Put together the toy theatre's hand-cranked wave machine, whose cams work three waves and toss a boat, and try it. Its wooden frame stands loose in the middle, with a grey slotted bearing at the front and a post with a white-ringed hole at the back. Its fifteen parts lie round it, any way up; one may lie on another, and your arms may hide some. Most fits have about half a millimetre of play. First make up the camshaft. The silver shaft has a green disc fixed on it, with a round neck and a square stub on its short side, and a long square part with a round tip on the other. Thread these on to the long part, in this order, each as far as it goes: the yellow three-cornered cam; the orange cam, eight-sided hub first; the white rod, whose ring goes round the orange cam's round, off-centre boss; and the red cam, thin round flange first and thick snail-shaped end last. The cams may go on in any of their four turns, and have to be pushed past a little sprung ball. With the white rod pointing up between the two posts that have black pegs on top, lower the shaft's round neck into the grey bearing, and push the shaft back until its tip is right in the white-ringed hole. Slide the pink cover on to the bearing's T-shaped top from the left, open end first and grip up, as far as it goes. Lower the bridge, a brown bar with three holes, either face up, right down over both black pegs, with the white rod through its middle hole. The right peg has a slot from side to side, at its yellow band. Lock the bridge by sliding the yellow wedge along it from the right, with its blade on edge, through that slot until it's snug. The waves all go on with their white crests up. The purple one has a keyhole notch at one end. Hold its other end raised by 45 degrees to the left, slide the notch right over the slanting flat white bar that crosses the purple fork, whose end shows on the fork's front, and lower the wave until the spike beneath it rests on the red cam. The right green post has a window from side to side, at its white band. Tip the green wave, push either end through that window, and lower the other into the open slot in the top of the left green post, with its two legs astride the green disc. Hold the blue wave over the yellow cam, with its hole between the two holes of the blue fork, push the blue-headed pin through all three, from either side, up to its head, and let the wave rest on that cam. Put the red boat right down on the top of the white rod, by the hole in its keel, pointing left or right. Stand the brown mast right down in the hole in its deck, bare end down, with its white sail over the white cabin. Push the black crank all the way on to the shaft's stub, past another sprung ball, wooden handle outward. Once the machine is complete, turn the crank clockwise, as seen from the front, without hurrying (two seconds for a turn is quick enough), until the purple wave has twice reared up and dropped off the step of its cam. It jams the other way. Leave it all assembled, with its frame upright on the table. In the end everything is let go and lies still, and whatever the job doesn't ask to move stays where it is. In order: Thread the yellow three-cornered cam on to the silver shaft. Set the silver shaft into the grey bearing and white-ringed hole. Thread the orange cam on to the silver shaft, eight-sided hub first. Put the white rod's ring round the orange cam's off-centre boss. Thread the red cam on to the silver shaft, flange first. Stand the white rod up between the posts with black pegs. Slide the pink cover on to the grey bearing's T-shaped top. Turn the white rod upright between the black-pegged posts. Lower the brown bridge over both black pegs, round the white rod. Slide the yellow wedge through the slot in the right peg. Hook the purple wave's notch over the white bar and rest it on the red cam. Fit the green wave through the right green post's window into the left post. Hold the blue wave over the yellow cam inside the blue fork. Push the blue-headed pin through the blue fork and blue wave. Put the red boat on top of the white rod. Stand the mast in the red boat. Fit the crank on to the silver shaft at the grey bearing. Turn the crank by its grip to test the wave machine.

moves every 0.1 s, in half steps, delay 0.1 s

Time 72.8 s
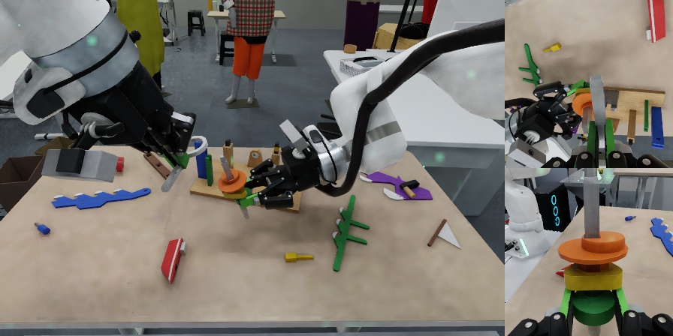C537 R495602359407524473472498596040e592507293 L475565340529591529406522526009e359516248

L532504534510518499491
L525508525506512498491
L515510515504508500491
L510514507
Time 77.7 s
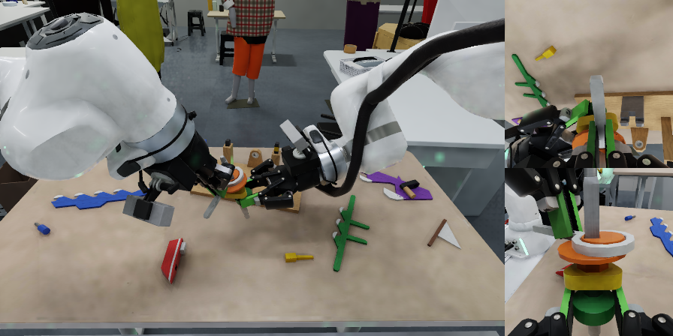C537 R495602359407524473472498596040e592507293 L487591351535588531411521542009e371508263

L500500500500500500510
R502502504
R502502504
hold
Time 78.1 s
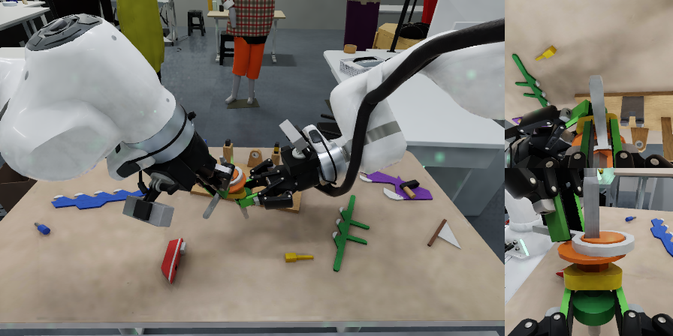C537 R495601359407524473472498596040e592507293 L487591351536588531412521542019e370509263

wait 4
L490474491
L479450481
L453442482494488498540
L436460489488476497540
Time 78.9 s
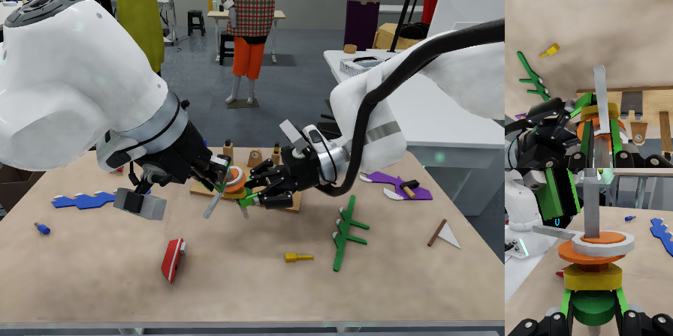C537 R495602359407524473472498596040e592507293 L484584349535588531411521540021e366511260

L454482500492480500540
L456490500492480502537
L444494503488472499528
L446492505490478499520
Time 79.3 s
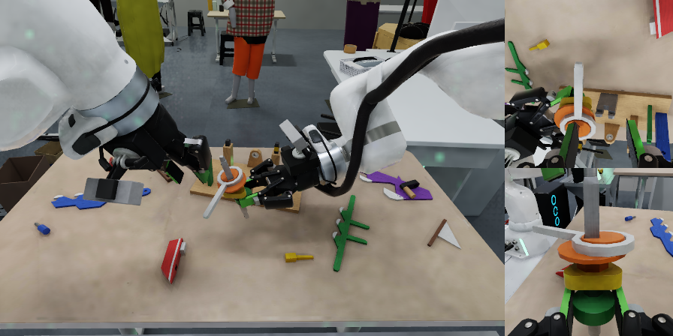C537 R495602359407524473472498596040e592507293 L473580349530590530406524523054e360514254

L448492503492480500510
L444498505490474499500
L450496507492478500500
L449498511492478500500
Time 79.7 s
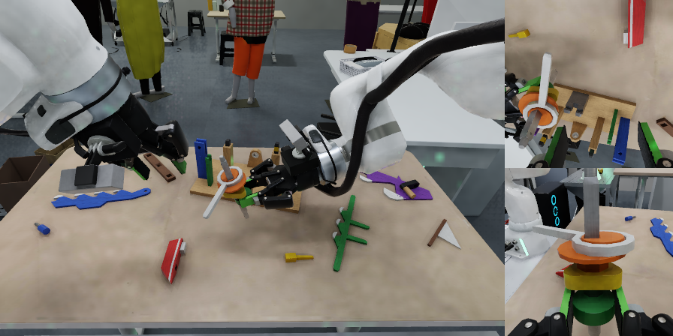C537 R495602359407524473472498596040e592507293 L461579350526592529403526504069e358517248

L449508519490472499500
L455508524494478500500
L456508530494478500500
L456516534490472499500
